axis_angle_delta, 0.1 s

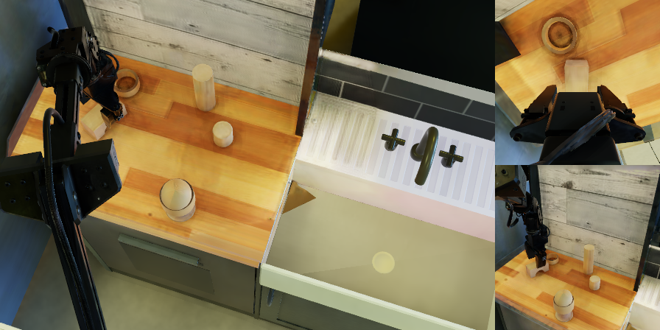R 366 214 142, -1 -1 -100, -38 -92 1, 50. Camera 15 -132 1011, 36 13 -93, 33 -94 0

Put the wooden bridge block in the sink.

position: 0.1 0.2 -1.5; rotation: 0.83 -0.20 -0.52 0.7; gripper: 4.9
